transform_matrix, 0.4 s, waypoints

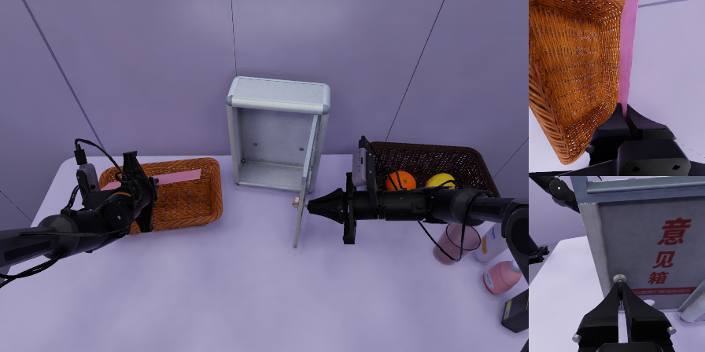R 373 -109 150, 18 92 -34, 98 -21 -5, 4. L 439 239 141, 80 -6 -60, 60 13 79, 1. Camera -1 1 709, 63 -1 -78, 0 -100 1
right matrix: 0.113 0.977 0.180 0.373 0.321 -0.207 0.924 -0.109 0.940 -0.047 -0.337 0.150; gripper: 0.004
left matrix: -0.028 0.604 0.797 0.439 0.990 0.127 -0.062 0.239 -0.139 0.787 -0.601 0.141; gripper: 0.001

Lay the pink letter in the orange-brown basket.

right gripper: 0.000
left matrix: -0.061 0.690 0.722 0.447 0.987 0.150 -0.060 0.238 -0.150 0.708 -0.690 0.094; gripper: 0.000
